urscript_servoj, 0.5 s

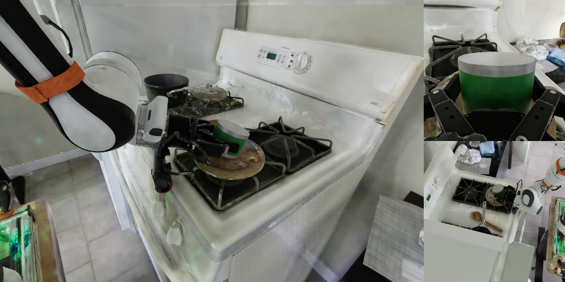R joints 7 -3 -3 -156 -142 126 157, 540 -60 87, 87 -42 -24, -42 -91 9, 88. Camera 231 -366 354, 53 66 -53, 80 -60 4
servoj([0.1283, -0.0593, -0.0530, -2.7242, -2.4852, 2.1996, 2.7439])
rq_move(0)

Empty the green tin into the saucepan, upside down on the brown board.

servoj([0.1353, -0.0574, -0.0564, -2.7237, -2.4804, 2.2008, 2.7453])
